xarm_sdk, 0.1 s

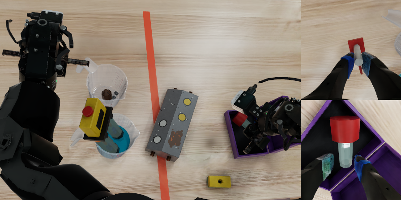R 267 -240 26, 20 -8 -98, 71 -67 20, 28. L 389 255 101, 20 1 -98, -11 -99 -3, 10. Camera 1 202 865, 37 -20 -91, -8 -98 18
right.set_servo_cartesian([266.5, -239.8, 25.9, 168.3, -4.4, 47.4])
right.set_gripper_position(259)
left.set_servo_cartesian([389.3, 255.4, 100.9, -178.2, -11.2, -6.9])
left.set_gripper_position(91)

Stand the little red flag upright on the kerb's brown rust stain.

right.set_servo_cartesian([266.5, -239.8, 25.8, 168.3, -4.4, 47.3])
right.set_gripper_position(253)
left.set_servo_cartesian([400.4, 240.4, 132.7, -176.6, -11.7, -14.1])
left.set_gripper_position(0)
